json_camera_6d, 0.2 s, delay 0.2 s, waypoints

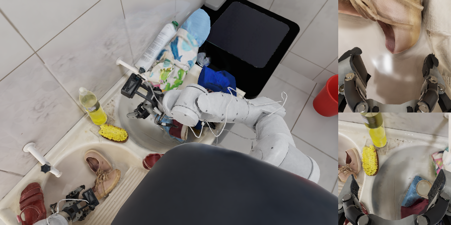R -115 -40 778, -72 -8 69, 44 -82 36, 120. L -350 360 937, 19 -16 97, 49 87 5, 91. Camera 892, 0 -41 -91
{"right": {"position": [-0.115, -0.040, 0.778], "rotation": [-0.536, -0.562, -0.630, 0.436, -0.823, 0.363], "gripper": 0.120}, "left": {"position": [-0.350, 0.360, 0.937], "rotation": [0.850, -0.463, -0.250, 0.489, 0.871, 0.050], "gripper": 0.091}}

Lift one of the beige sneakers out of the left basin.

{"right": {"position": [-0.115, -0.040, 0.778], "rotation": [-0.536, -0.562, -0.631, 0.436, -0.823, 0.363], "gripper": 0.120}, "left": {"position": [-0.347, 0.358, 0.951], "rotation": [0.850, -0.467, -0.245, 0.492, 0.869, 0.051], "gripper": 0.090}}
